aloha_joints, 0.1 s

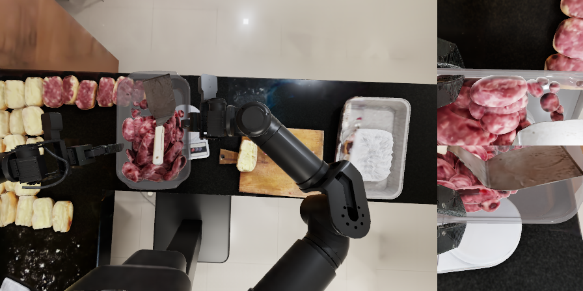R joints -75 -47 80 -95 -155 43 -53, 444 -63 114, 8 43 -90, 7 -90 -43, 7. L joints -85 82 -97 -128 147 29 42, 356 181 110, 24 -41 -88, 6 -90 43, 7. Camera 336 -182 803, 5 1 -100, 4 -100 0
[-1.485, 1.440, -1.699, -2.233, 2.573, 0.507, 0.741, 0.08, -1.317, -0.822, 1.396, -1.663, -2.708, 0.748, -0.930, 0.07]

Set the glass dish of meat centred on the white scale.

[-1.481, 1.397, -1.700, -2.233, 2.583, 0.472, 0.751, 0.00, -1.323, -0.837, 1.397, -1.623, -2.710, 0.793, -0.915, 0.00]
